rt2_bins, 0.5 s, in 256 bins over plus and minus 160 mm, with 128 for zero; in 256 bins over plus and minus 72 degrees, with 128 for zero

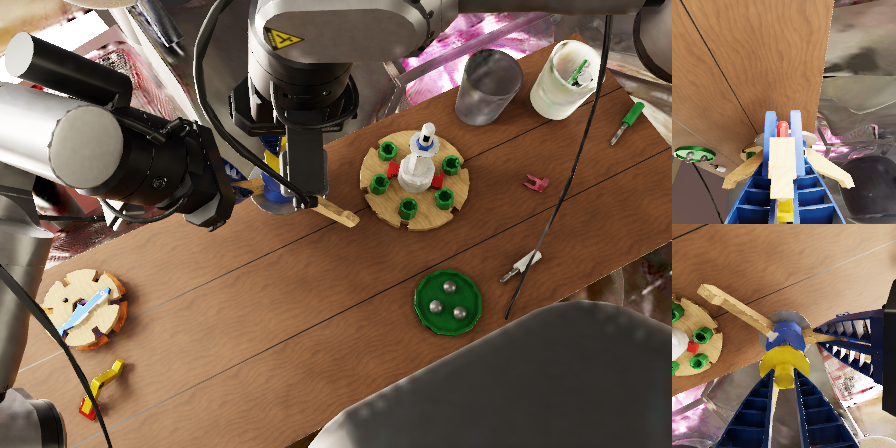R 444 -77 295, 9 11 -99, 33 93 13, 18. L 447 -16 240, 1 -50 -86, 100 -6 5, 10. Camera 131 19 878, 32 -16 -93, -45 -89 0

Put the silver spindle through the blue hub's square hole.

0 129 130 122 129 128 127 255 128 128 128 128 128 128 255
